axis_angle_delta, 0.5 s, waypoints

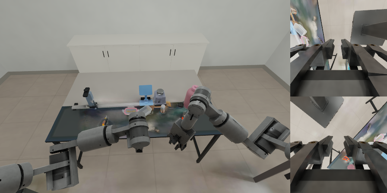R 445 -157 400, 8 7 -99, 76 64 11, 28. L 443 31 392, 17 1 -99, -99 -1 -17, 18. Base. Camera 107 1 1120, 70 0 -71, 0 -100 0

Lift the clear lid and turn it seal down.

right position: 0.0 0.0 0.0; gripper: 3.0
left position: 0.0 0.0 0.0; gripper: 1.8
base: 2.4 0.7 0.0
